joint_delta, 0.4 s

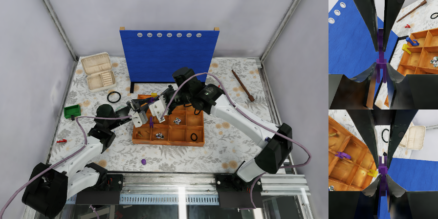R joints 46 90 84 -35 -28 -78, 273 54 273, 13 82 -56, 62 37 69, 8. L joints -26 59 24 38 37 40, 279 85 252, 48 -88 4, -62 -37 -69, 17. Camera -176 25 981, 50 0 -87, 0 -100 0

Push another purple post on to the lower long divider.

R501498498500501501492 L500500500500500500512
